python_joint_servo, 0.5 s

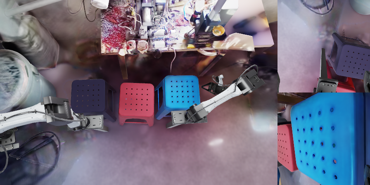R joints -63 160 87 -49 -36 -60, 219 -521 -170, 34 65 -68, -9 -70 -71, 98. L joints 103 82 88 -86 0 1, -57 567 240, -3 17 -99, 98 20 0, 98. Camera -117 11 1087, 26 -2 -97, -6 -100 1
right.servo_j([-1.105, 2.787, 1.516, -0.857, -0.637, -1.051])
right.gripper.move(0.098)
left.servo_j([1.789, 1.429, 1.533, -1.502, 0.004, 0.017])
left.gripper.move(0.098)

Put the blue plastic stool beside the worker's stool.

right.servo_j([-1.150, 2.970, 1.668, -0.943, -0.682, -1.097])
left.servo_j([1.829, 1.435, 1.523, -1.529, -0.003, -0.002])
